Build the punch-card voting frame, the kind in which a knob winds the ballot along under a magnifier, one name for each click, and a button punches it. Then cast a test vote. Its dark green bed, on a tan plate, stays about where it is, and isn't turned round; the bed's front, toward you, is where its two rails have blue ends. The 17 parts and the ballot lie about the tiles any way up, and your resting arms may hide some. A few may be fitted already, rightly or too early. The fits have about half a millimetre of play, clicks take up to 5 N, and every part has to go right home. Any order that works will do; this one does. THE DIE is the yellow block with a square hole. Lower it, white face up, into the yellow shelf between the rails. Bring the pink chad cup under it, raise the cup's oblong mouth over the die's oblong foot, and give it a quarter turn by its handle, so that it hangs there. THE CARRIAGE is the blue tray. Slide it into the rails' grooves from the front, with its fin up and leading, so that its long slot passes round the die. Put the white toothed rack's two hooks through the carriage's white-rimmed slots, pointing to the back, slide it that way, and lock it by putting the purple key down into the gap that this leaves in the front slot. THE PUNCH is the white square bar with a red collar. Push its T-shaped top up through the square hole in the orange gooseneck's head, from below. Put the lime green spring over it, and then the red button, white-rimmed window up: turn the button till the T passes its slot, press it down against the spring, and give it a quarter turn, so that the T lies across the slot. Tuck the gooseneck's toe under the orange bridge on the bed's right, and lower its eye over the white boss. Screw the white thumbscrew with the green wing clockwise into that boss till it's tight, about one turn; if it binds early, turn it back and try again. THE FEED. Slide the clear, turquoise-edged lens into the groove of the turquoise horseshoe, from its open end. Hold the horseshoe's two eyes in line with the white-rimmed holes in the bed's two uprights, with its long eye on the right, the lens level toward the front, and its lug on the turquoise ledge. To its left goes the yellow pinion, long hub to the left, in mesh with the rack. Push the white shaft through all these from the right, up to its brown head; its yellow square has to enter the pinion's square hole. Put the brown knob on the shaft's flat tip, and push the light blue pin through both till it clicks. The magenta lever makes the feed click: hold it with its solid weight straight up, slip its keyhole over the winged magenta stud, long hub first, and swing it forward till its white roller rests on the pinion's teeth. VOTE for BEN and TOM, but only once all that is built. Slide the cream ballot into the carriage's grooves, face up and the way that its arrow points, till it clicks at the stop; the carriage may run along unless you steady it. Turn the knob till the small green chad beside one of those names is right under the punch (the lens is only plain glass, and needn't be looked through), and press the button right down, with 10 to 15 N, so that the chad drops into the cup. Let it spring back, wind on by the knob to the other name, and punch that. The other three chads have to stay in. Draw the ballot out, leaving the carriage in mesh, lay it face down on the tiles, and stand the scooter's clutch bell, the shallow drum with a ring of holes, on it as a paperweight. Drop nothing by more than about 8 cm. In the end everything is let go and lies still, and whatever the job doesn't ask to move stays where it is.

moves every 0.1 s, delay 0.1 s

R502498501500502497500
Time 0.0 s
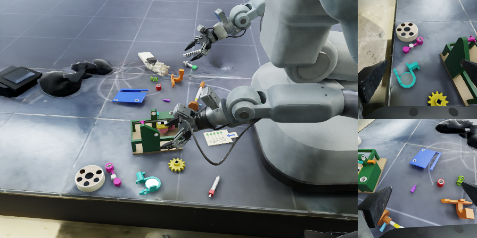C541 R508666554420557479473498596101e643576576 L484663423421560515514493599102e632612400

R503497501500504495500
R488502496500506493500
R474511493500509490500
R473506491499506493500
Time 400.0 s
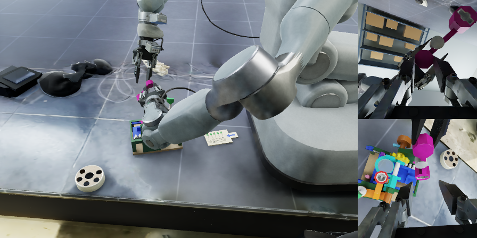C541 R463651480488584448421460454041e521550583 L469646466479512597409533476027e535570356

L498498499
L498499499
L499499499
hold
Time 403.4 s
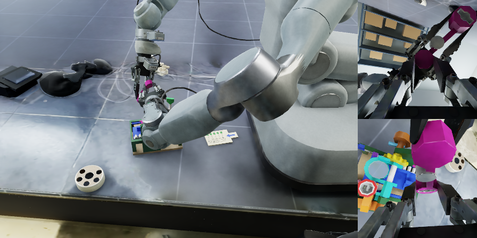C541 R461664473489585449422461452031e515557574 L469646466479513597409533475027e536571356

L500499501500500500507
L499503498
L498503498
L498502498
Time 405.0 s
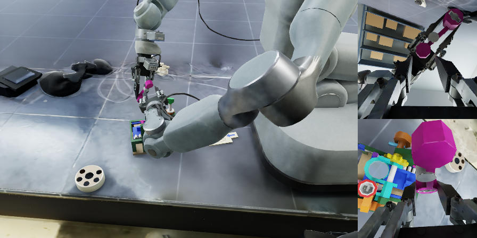C541 R461664473489585449422461452031e515557574 L471645455479513597409533475035e542569351

L500498497
L500498499e505503498
Le504504499
hold
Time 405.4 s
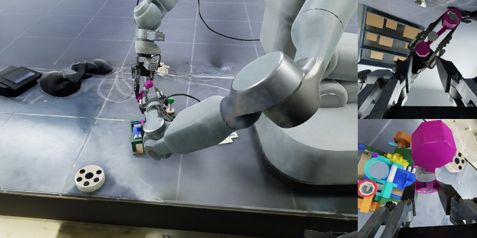C541 R461664473489585449422461452031e515557574 L471644454478513597409533475035e543570350

hold
hold
R501495503499501497490 L501499496501499497500
R502491507498503495490 L502499491501497494500
R497495508496505491490 L501501489501494489500
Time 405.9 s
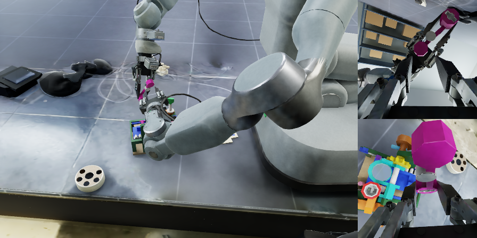C541 R462662474492585448419464454030e516558574 L471644453477513596411537474035e545569349

R497502505495507487490 L502501491502492485500
R494516503495508485490 L503502494502492484500
R495525499495508485490 L503504494502492484500
R494533498496508485490 L503505494503491483500
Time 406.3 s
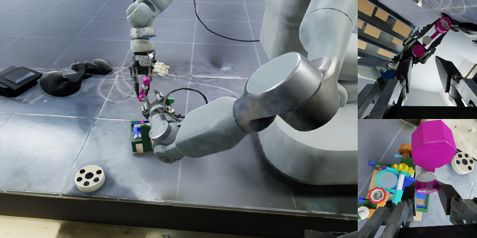C541 R463667473505580441409479464030e515562570 L472645449469517593426557465035e549567346

R494534497495508485490 L504507493502491483500
R494534496495509485490 L504507494502492483500
R495534497496509485490 L503507494503492484500
R496528496497507489490 L503509494502492484500
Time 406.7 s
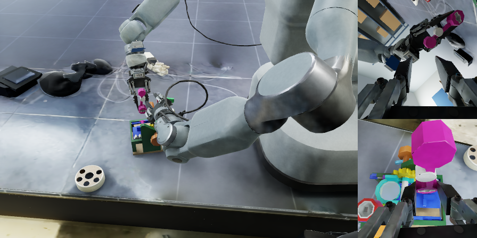C541 R463679469517573433403499475030e513573560 L473648446461521590447575459035e553566343

R495522496499505494490 L503509494502492483500
R496512499500502497490 L503508494503492483500e512501495
R498504500 L503509494502491484500e512502496
R497501502 L502510494502491484500
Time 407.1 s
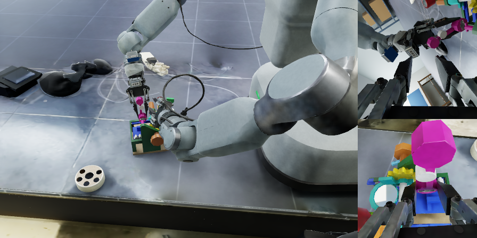C541 R463685468518571432402504478030e513579553 L475653442455530584477587457035e557565341

L503509496503492484500
L501510495502492484500
L502510494502492483500
L502509495502492484500
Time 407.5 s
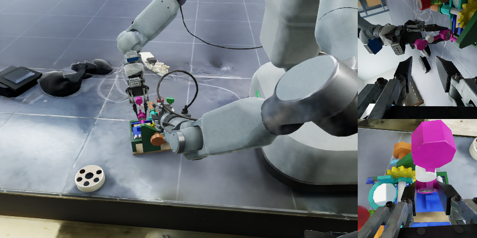C541 R462685468518571432402504479030e513579552 L477657440454537580502591459035e559565340

L502509495502491484500
L502508495503491484500
L502508496503492484500
L501509496502492484500
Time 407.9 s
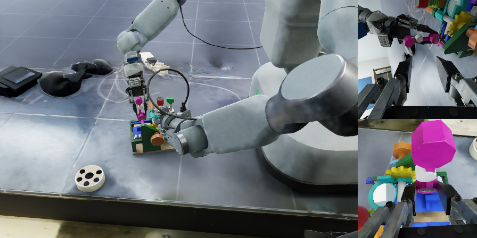C541 R462685468518571432402504479030e513579552 L478661438454547575533588465035e560564340

L501507496502492484500
L500502498501496491500
L499502499501496492500
L500504498502493486500
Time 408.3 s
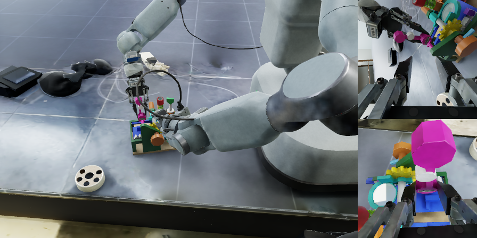C541 R462685468518571432402504479030e513579552 L479663437455552573548582470035e560564339

L500502499501496491500
L499500499501495491500e503502500
L500504498502492485500e503503500
L500502499503492484500
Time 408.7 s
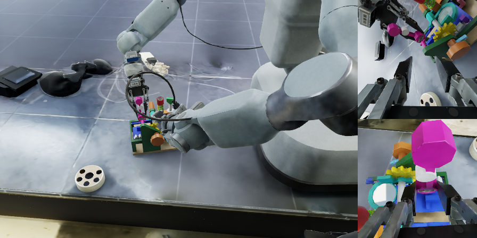C541 R462685468518571432402504479030e513579552 L480664436459559570566572478035e560563339

L499502499502492485500
L498501500501493489500
L499499502501495491500
L500499502501498495500
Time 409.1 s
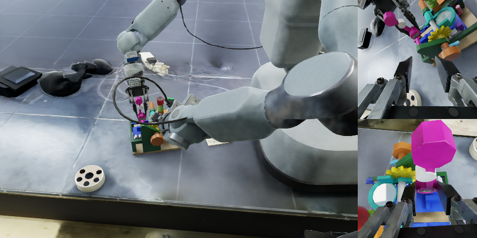C541 R462685468518571432402504479030e513579552 L480665436464564567581558488035e560563340

L498498501
hold
hold
hold
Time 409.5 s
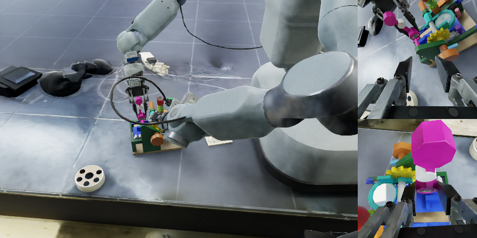C541 R462685468518571432402504479030e513579552 L480664436464564568581558488035e560563340

R501500497
R501499494
R502499493
R502498492
R501499494
R500499495
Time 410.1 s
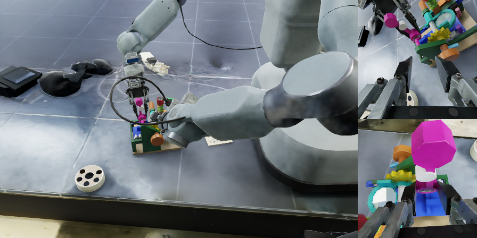C541 R463684466518571432402505479030e513579552 L480664436464564568581558488035e560564340

R500499497
R500499498
R500499497
R500500497
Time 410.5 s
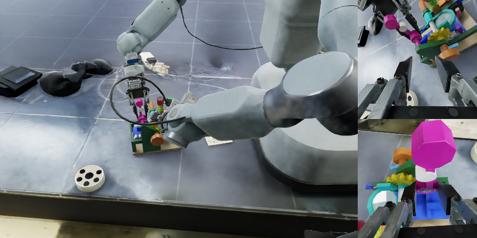C541 R463684465518571432402505479030e512579551 L480664436464564568581558488035e560564340

R500500497
R500500497
R500500498
hold
